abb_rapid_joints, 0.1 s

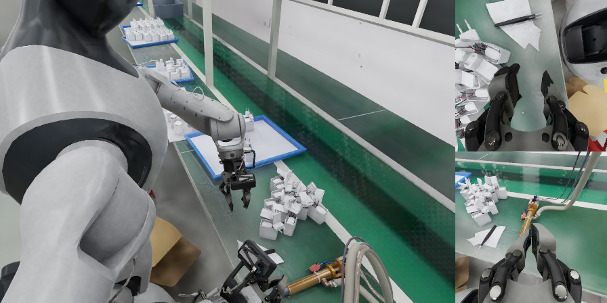R joints -148 -25 89 -132 -44 28 -28, 294 -255 183, 95 25 -20, 25 -97 0, 0. L joints 35 -47 -18 -102 50 -46 -41, 330 57 99, -5 -52 -85, -97 24 -9, 30. Camera 52 -552 768, 30 76 -57, 93 -37 0
T_ROB_R: MoveAbsJ [-147.7,-24.7,89.1,-131.6,-44.4,27.8,-28.3], vmax, fine, tool0;
T_ROB_R: g_MoveTo 0.0;
T_ROB_L: MoveAbsJ [35.4,-46.9,-17.7,-102.2,50.4,-46.3,-40.5], vmax, fine, tool0;
T_ROB_L: g_MoveTo 30.3;

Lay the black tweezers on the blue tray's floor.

T_ROB_L: MoveAbsJ [29.5,-55.6,-13.3,-97.5,58.6,-56.6,-39.5], vmax, fine, tool0;
T_ROB_L: g_MoveTo 29.8;
